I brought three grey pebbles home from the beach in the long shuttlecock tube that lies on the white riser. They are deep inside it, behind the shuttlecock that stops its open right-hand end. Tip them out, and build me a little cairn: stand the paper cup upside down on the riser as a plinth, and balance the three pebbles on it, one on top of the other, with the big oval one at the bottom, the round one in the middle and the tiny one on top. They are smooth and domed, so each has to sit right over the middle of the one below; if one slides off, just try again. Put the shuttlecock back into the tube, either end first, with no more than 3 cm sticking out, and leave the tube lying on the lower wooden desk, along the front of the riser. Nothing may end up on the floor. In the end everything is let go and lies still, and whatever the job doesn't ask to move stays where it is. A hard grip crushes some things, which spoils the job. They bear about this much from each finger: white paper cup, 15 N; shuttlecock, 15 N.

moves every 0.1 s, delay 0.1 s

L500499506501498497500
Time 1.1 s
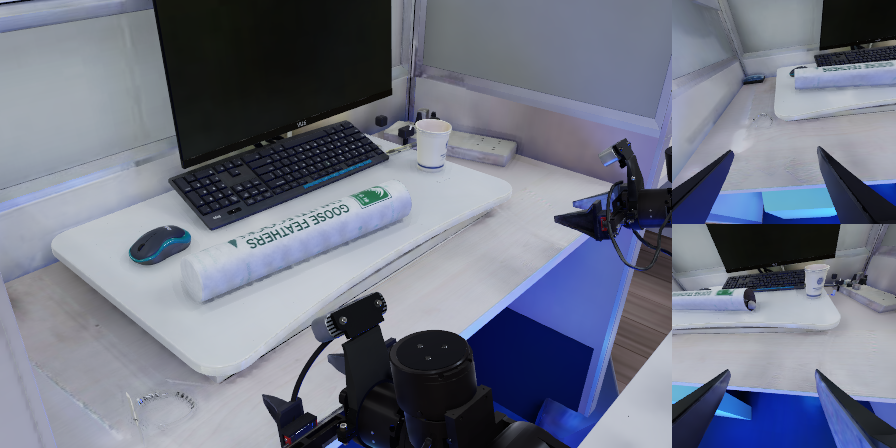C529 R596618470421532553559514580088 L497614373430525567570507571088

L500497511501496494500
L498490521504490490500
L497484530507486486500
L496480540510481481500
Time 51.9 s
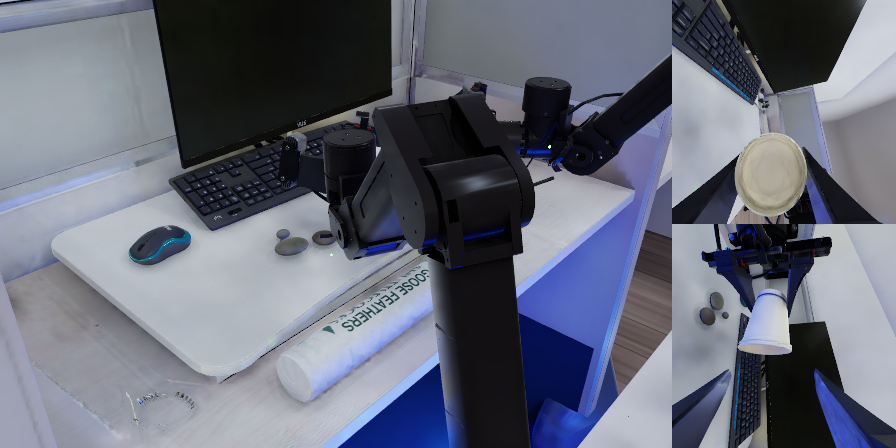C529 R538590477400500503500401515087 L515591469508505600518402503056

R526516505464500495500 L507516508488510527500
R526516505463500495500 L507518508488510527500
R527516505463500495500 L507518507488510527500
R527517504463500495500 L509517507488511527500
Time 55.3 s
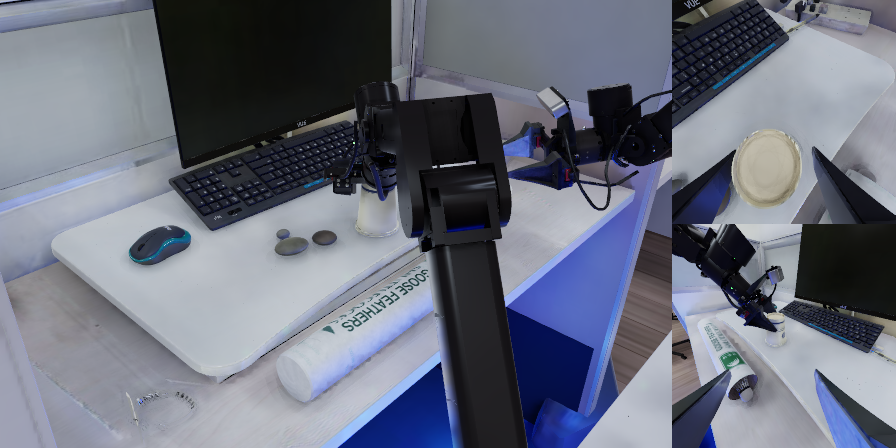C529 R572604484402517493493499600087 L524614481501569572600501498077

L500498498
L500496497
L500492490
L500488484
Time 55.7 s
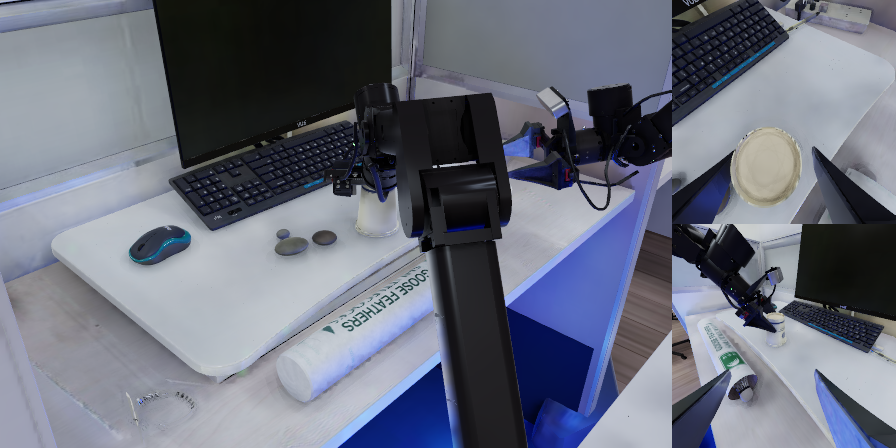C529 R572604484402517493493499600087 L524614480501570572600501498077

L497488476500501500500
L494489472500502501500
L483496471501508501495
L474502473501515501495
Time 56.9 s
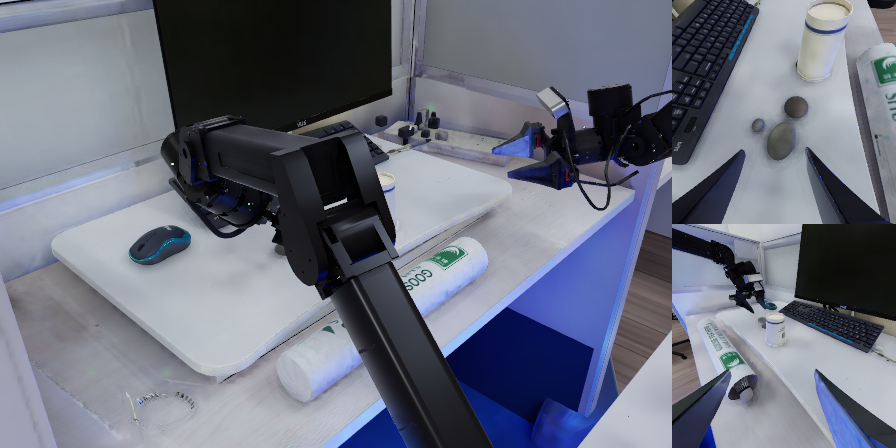C529 R572604484402517493493499600087 L485619458541568560580505440063

L502504490498511497495
L508503491498506496495
L507500495499502497495
L505498498500501497495
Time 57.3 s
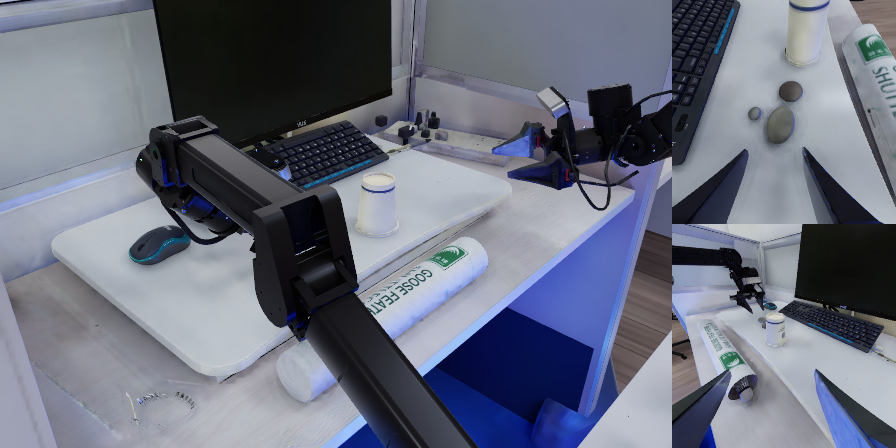C529 R572604484402517493493499600087 L482621455548569554573503432057

L504497500
L504496499
L504502498
L502502499
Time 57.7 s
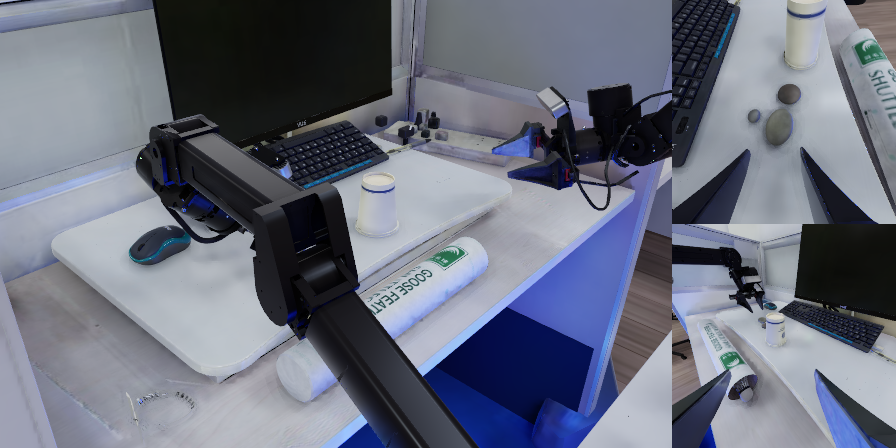C529 R572604484402517493493499600087 L483620455549568554573503431053

hold
hold
hold
hold
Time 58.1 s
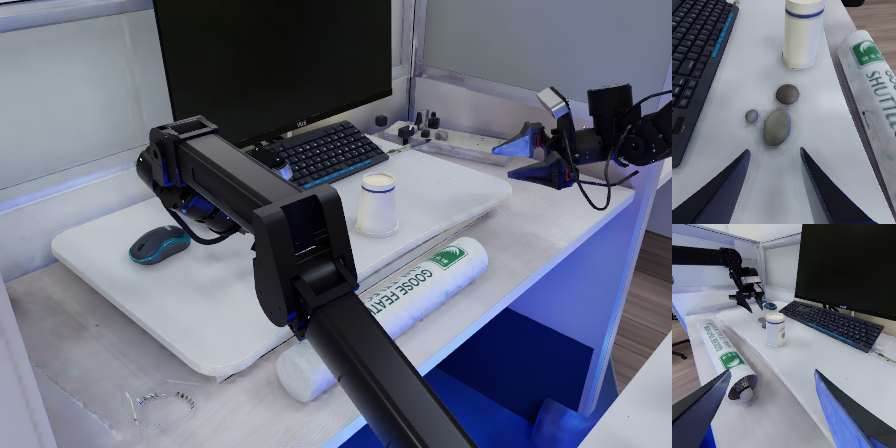C529 R572604484402517493493499600087 L483620455550568554572502431053

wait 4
L501500500500497500511
L502500500500494500511
L501495503502488502507
L501492504503483503500
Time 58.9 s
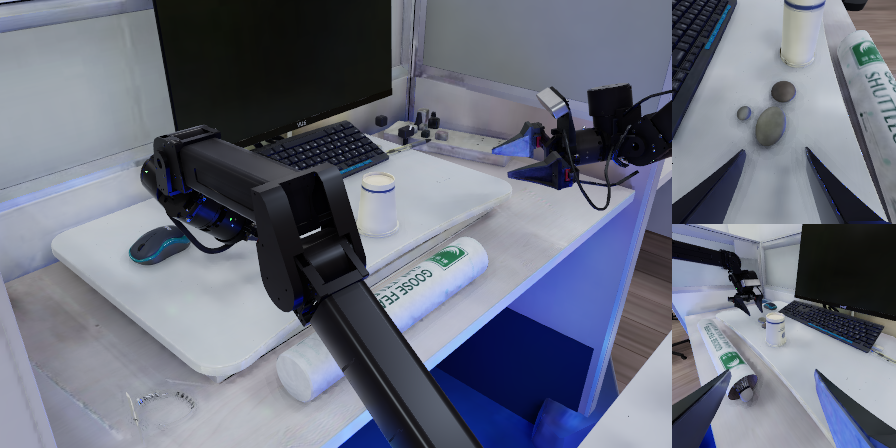C529 R572604484402517493493499600087 L485622453549568555575498434063

L500494505503479503500
L499495506502477503500
L498495506502476502500
L498494505502476502500
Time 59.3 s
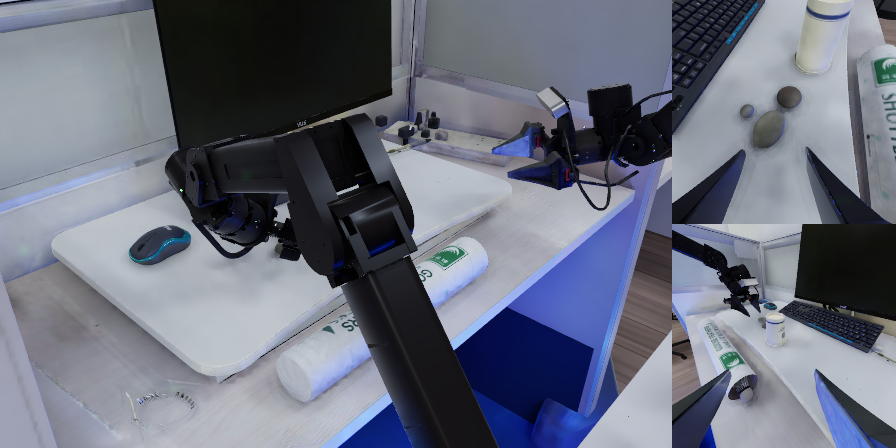C529 R572604484402517493493499600087 L488622453535568565589499454063

L498494504502475502500
L498494504502475501500
L498493505502475501500
L498493504502475501500
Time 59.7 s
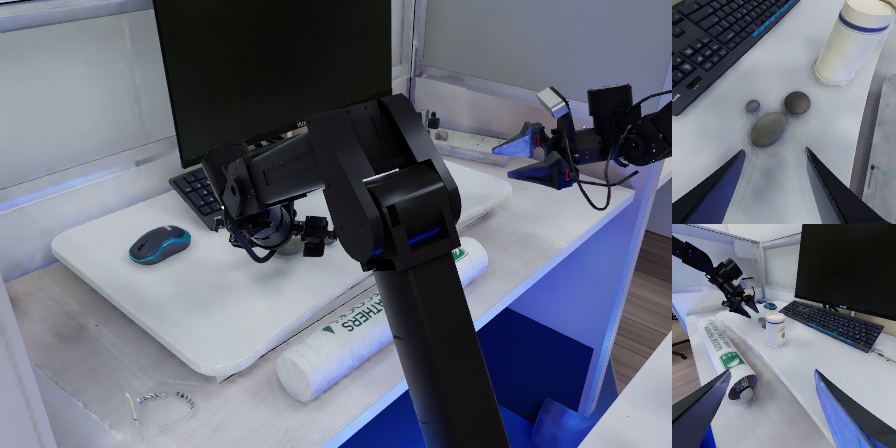C529 R572604484402517493493499600087 L490622453515568571598499480063

L498493503502475502500
L498493503502475502500
L498493503503474501500
L498493502503474501500
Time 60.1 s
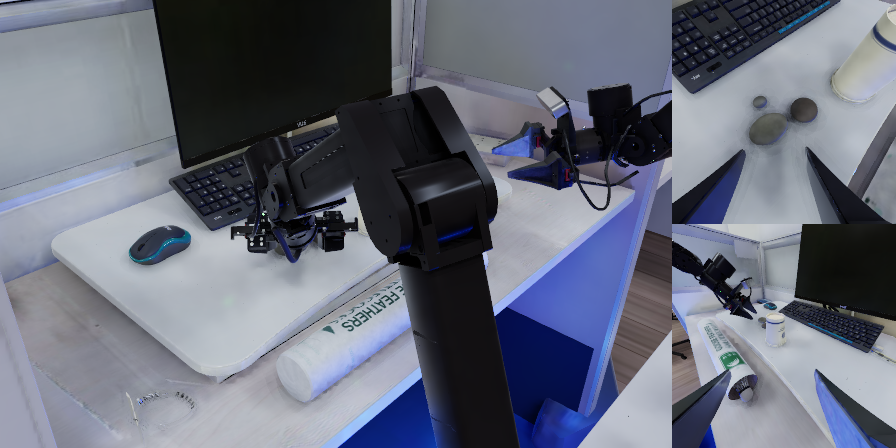C529 R572604484402517493493499600087 L492622454495569572600500507063

L496494503503476501500
L495495504503477501500
L492499508502482501500
L490502512502487502500
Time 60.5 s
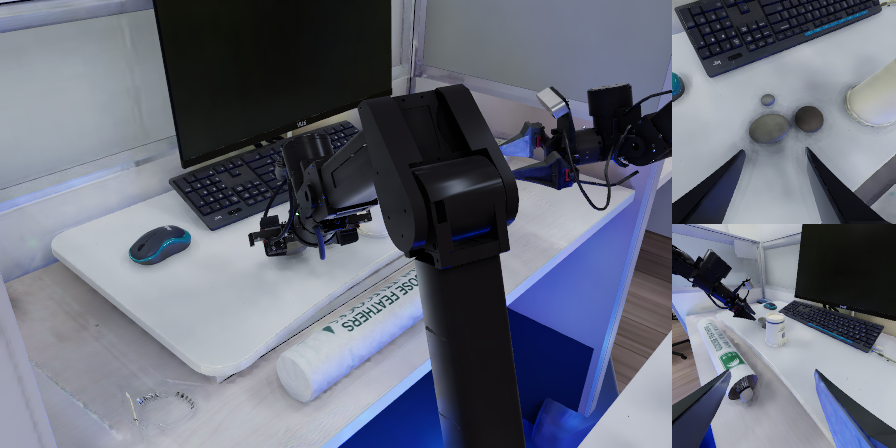C529 R572604484402517493493499600087 L494622455477569569595499532063

L488506512502492502500
L490505510502495502500
L491502509502496502500
L491500508502497502500
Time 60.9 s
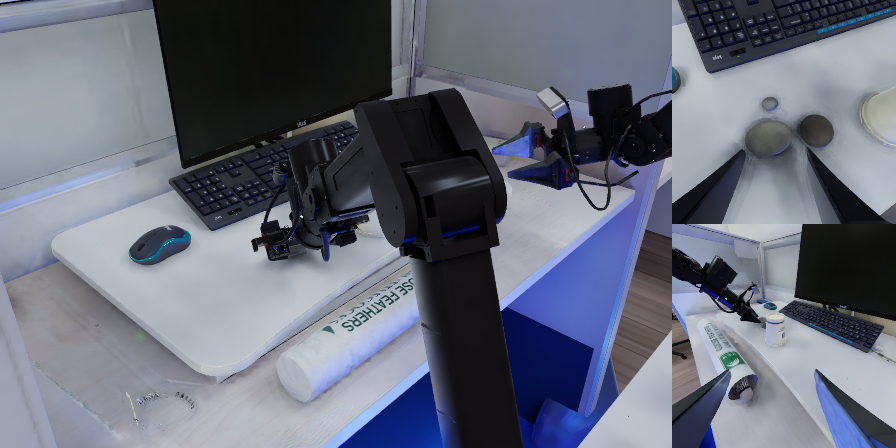C529 R572604484402517493493499600087 L492626458473569567592499538063

L491500507502497502500
L492500507503497502500
L492499506503497503500
L492499505502497502500
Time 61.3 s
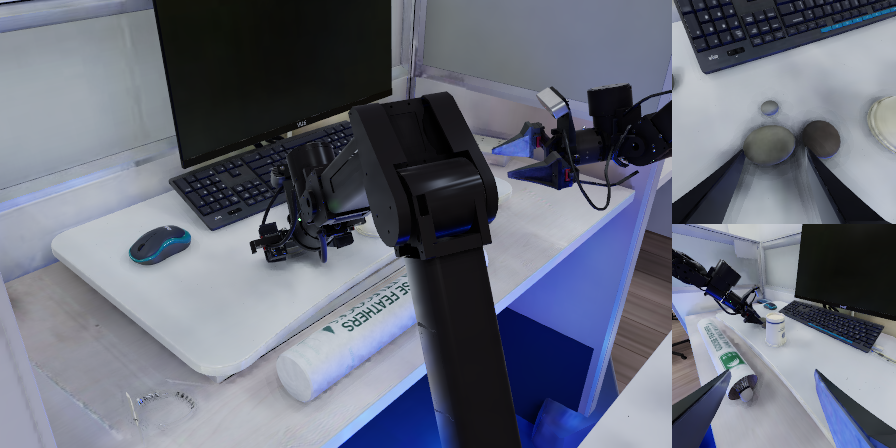C529 R572604484402517493493499600087 L491628460472569567592499539063

L493498505502498502500
L493498504502498502500
L494497503502498502500
L494495502502497502495
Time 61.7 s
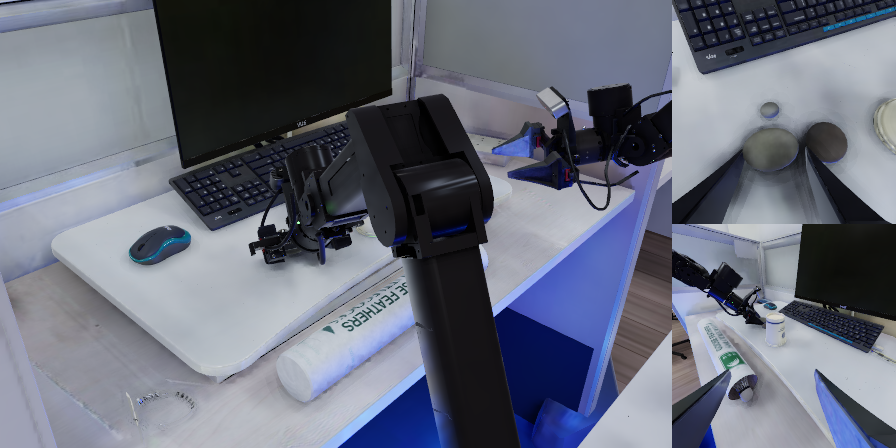C529 R572604484402517493493499600087 L490629461472569567592499539063

L495495502502497502495
L495496502502498502494
L496496501501498502494
L497498500500499501494
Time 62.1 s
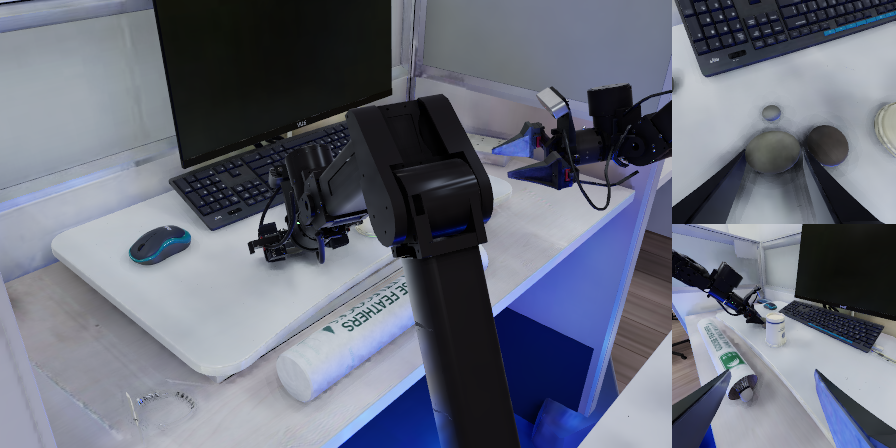C529 R572604484402517493493499600087 L490628462471568568592500540057

L498499500500499501494
L499499500500499500495
L499499500500500500495
L500499501500500500507
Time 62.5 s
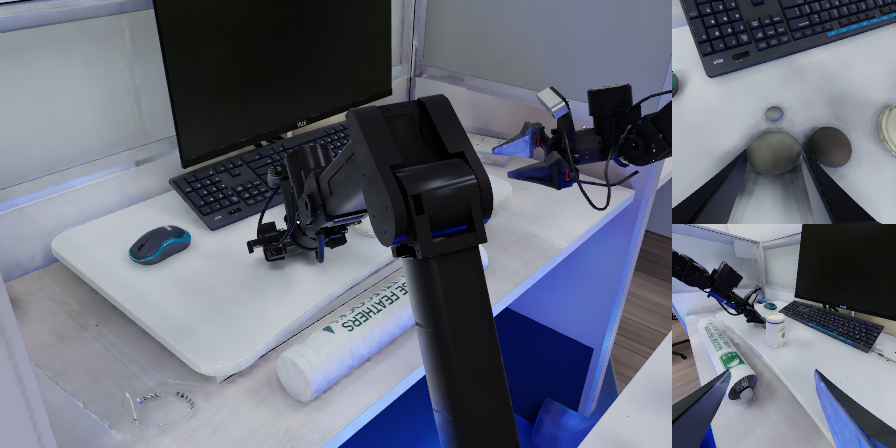C529 R572604484402517493493499600087 L489628461470567567591500541056

hold
hold
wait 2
L501495500
L500491500
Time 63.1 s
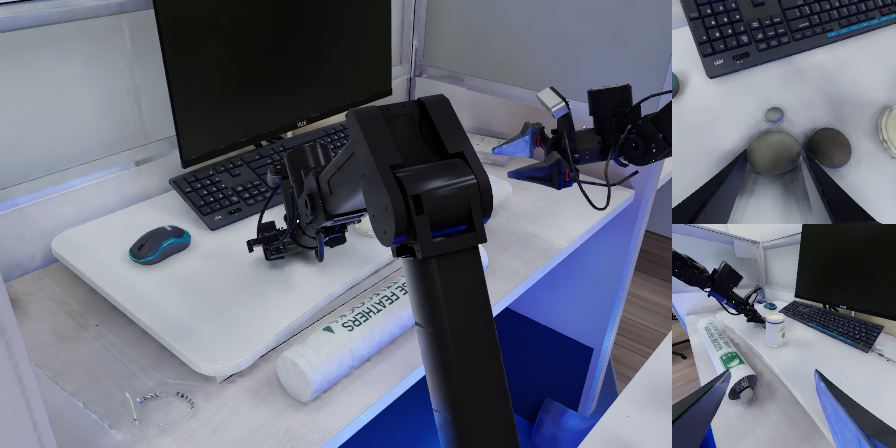C529 R572604484402517493493499600087 L489628462470568567591500541056

L506481500
L511471501501502500500
L524465503502504500500
L534466504501506500500
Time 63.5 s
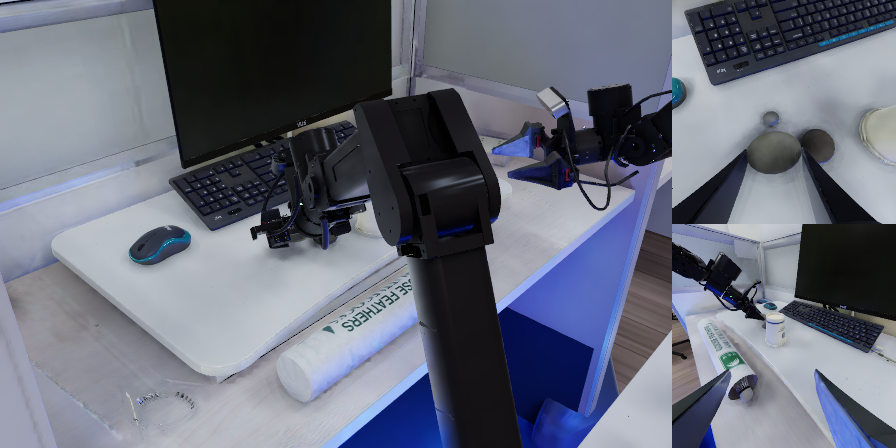C529 R572604484402517493493499600087 L492621462471568567592501539056

L544469505500507500500
L546470505500507500500
L544473504500507500500
L542477504500507500500
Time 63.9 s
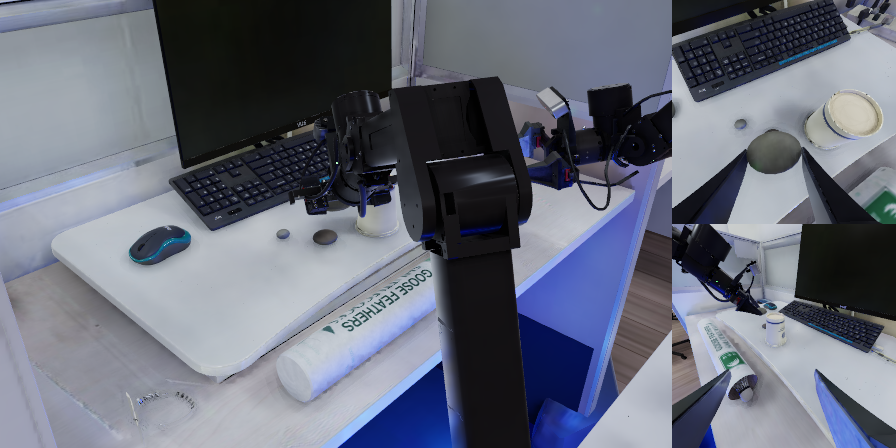C529 R572604484402517493493499600087 L508610465478567570595500530056

L538483504500507500500
L535487504500506500500
L525491502500504500500
L517493501501503500500
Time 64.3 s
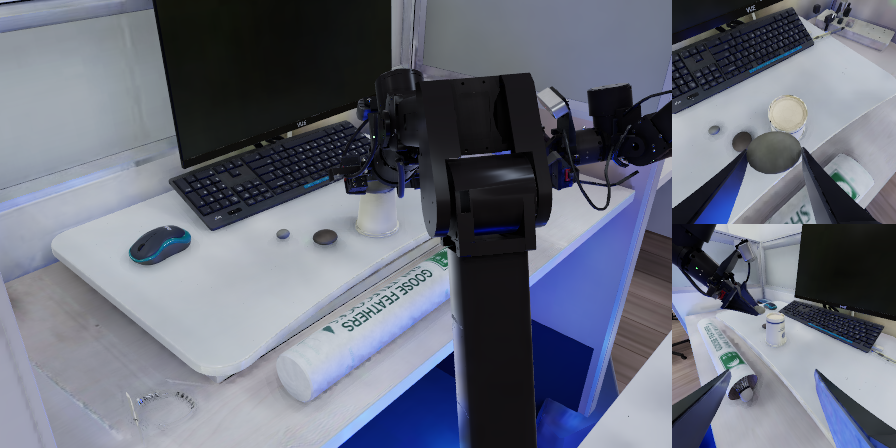C529 R572604484402517493493499600087 L523605467485568572598500521056

L506496500
L501496500
L500496500
L500496500
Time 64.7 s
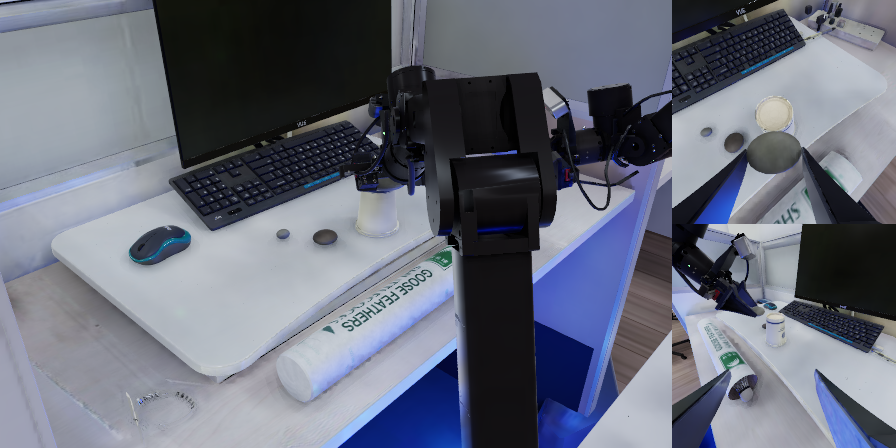C529 R572604484402517493493499600087 L526605468486568572598500519056

L500496500
L500496500
L500497500
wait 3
L499499503
L498499505
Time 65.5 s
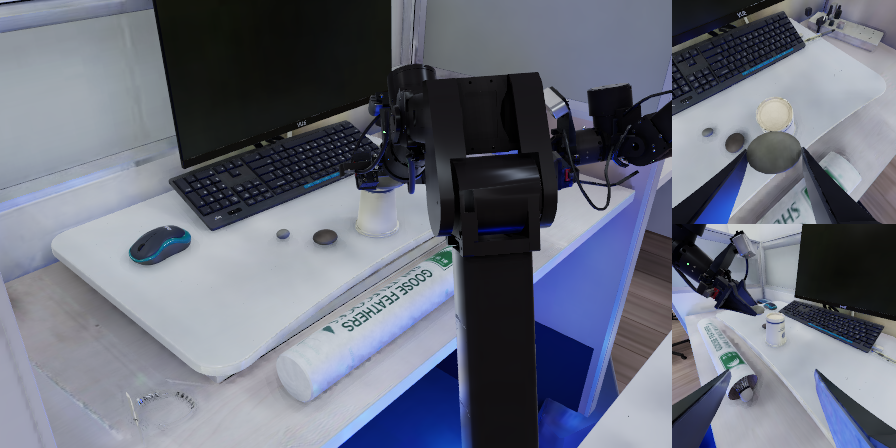C529 R572604484402517493493499600087 L526604468486567573598500519056

L497501511
L495507515
L494509517
L494508516
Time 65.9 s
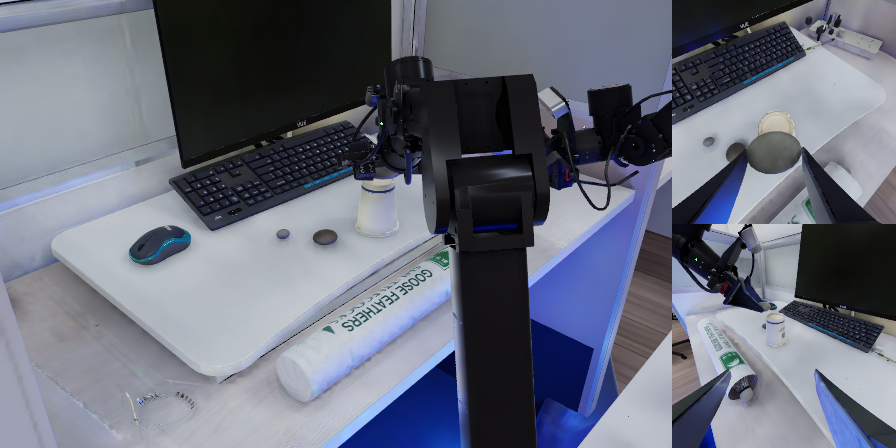C529 R572604484402517493493499600087 L525602473485566574598500519056

L496506512
L498507510
L498507509
L498508508
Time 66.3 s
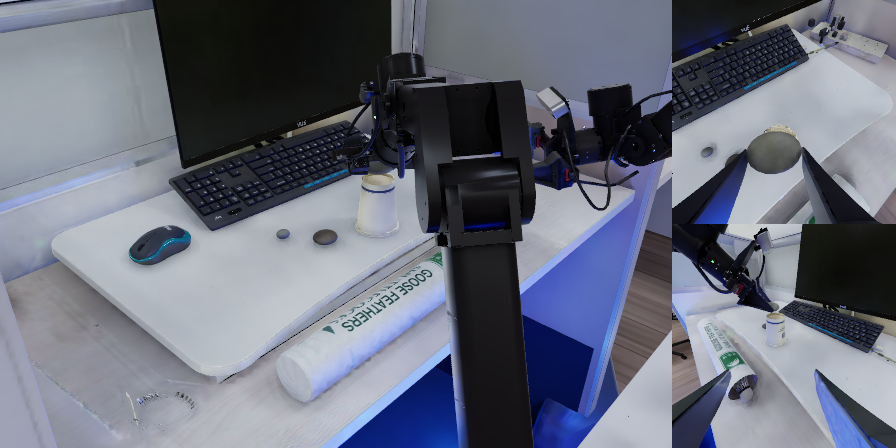C529 R572604484402517493493499600087 L523602478485566574598500520056

L498508506
L499508505
L499509505
L499510504
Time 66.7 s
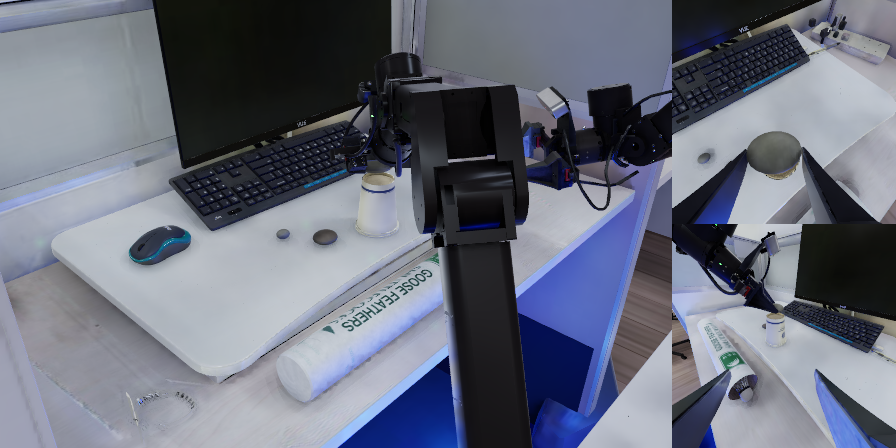C529 R572604484402517493493499600087 L522603480485566574598500520056

L499510502
L500508501
L500507501
L500506501
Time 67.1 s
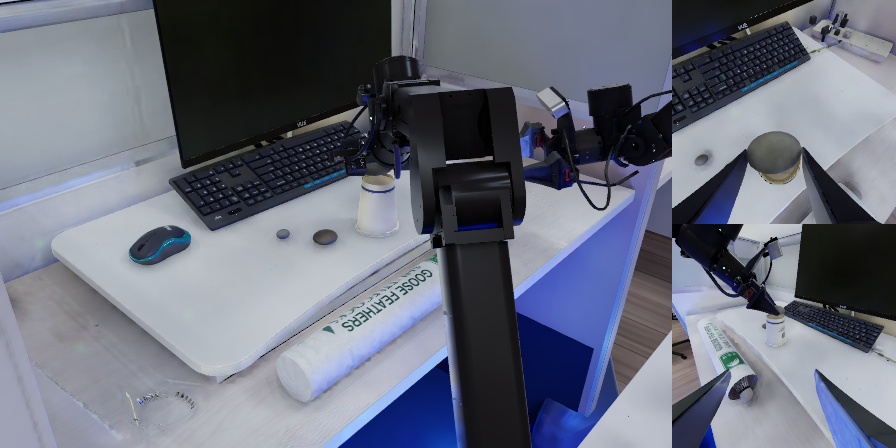C529 R572604484402517493493499600087 L522604481485567573598500520056

L500506501
L500507500
L500506500
L500505500
L500503500
hold
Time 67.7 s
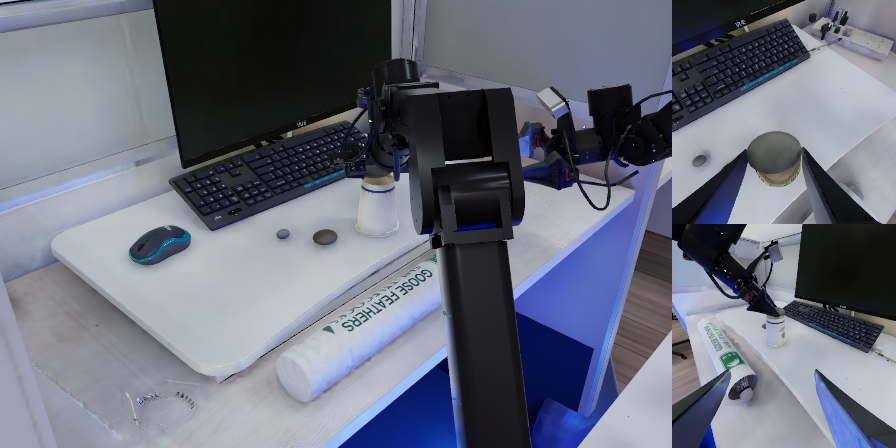C529 R572604484402517493493499600087 L522606481486567573598500519056

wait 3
L500499500
L500498500
L501497498
L502497497
L502498496
L502499495
L502500496
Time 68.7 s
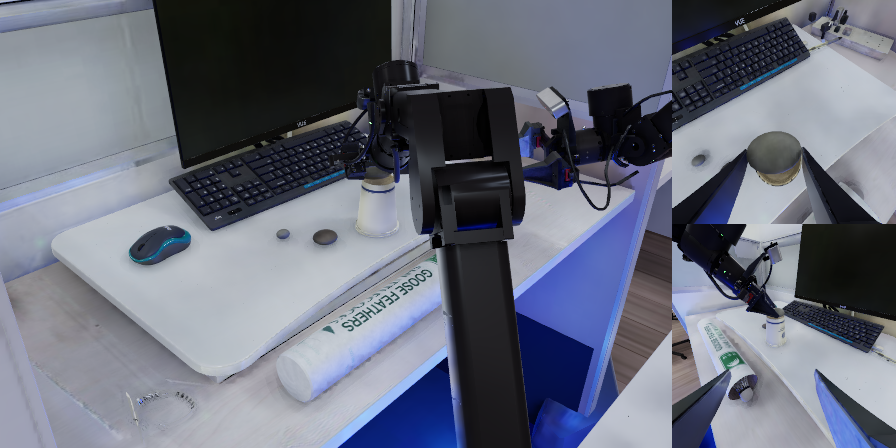C529 R572604484402517493493499600087 L522606481486567573598500519056

L502501498
L502501498
L502500498
L502500497
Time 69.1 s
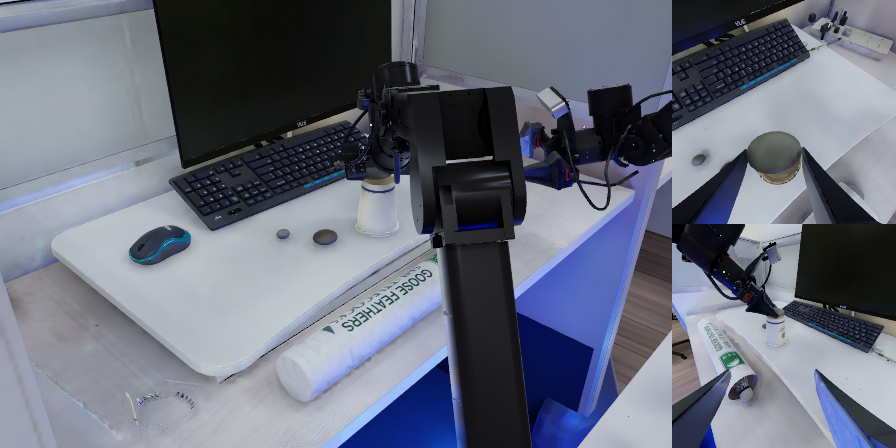C529 R572604484402517493493499600087 L522606481486567573598500519056

L502500497
L502500498
L502500498
L502501498
L501501498
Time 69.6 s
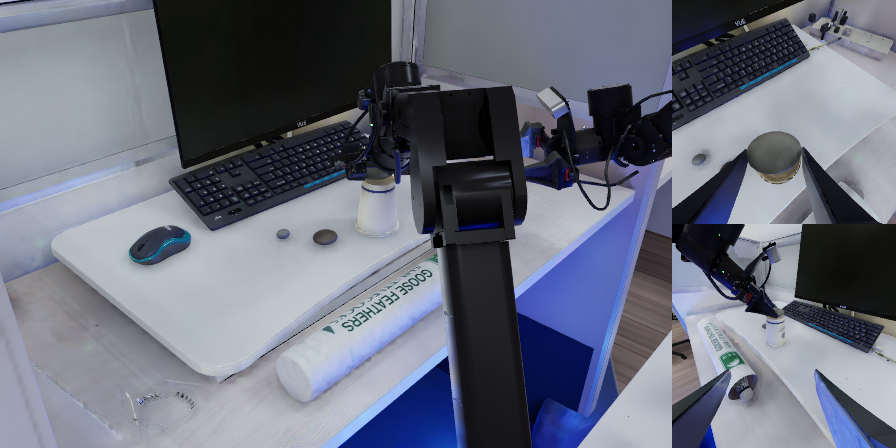C529 R572604484402517493493499600087 L523606480485567573598500519056

hold
hold
hold
L500500500500500500514
L500500500500500500512
